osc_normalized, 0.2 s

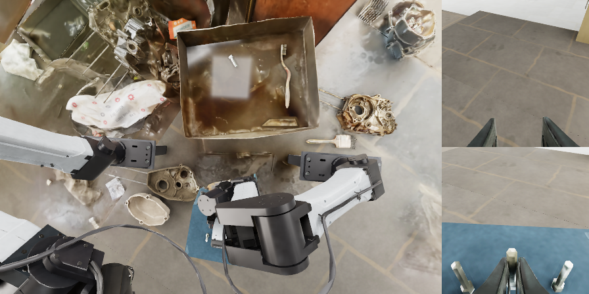R -261 0 309, -96 5 -27, 5 100 3, 9. L -311 139 646, -94 3 -35, 2 100 1, 35. Camera 39 5 933, -1 3 -100, 7 -100 -3

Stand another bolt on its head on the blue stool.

[-0.002, -0.001, -0.043, -0.019, -0.005, 0.004, 1.00, 0.000, 0.000, 0.000, 0.000, 0.000, 0.000, 0.28]
